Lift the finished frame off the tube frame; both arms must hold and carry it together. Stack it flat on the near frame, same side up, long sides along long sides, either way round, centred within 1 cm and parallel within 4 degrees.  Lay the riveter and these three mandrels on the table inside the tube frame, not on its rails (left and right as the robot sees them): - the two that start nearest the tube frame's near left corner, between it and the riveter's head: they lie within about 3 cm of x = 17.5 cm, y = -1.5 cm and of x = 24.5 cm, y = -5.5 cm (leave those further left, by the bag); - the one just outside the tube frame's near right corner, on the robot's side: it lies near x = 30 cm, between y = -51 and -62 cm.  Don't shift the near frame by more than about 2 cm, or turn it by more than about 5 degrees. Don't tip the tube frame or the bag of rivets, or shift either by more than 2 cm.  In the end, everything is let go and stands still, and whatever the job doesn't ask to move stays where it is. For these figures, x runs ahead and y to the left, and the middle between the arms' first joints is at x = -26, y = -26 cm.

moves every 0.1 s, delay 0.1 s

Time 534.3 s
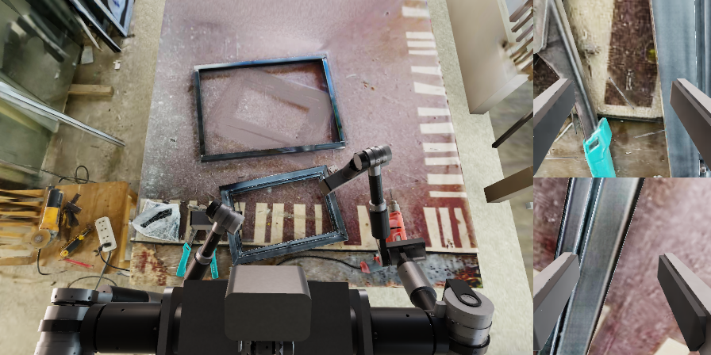C572 R567786339497600507585499553040e604768277 L465786297493600498600507502049e445773240

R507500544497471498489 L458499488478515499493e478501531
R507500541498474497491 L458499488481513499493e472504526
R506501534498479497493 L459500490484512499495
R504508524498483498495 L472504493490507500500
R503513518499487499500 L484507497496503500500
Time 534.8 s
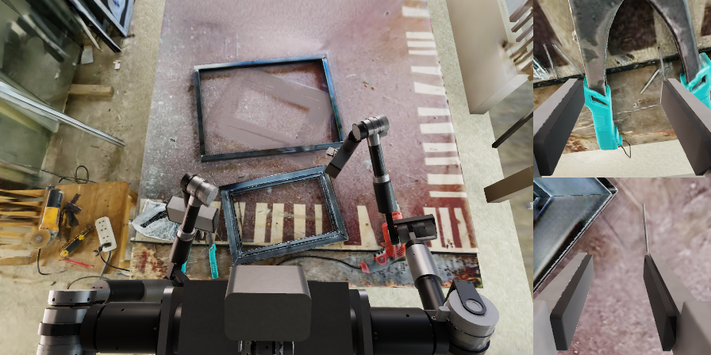C572 R569788358499600502553499585025e609759292 L445786290491594466597501475039e436774251

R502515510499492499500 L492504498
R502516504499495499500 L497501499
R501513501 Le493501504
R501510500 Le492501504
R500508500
